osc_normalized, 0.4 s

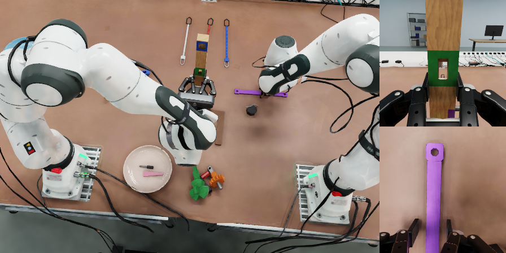R 403 -278 11, -1 -3 -100, -100 -1 1, 45. L 310 18 271, 100 -6 4, -6 -100 2, 37. Camera -283 21 1153, 39 2 -92, 8 -100 1

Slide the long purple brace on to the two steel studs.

[0.002, -0.002, 0.000, 0.000, 0.000, 0.000, 0.08, 0.000, 0.000, 0.000, 0.000, 0.000, 0.000, 1.00]
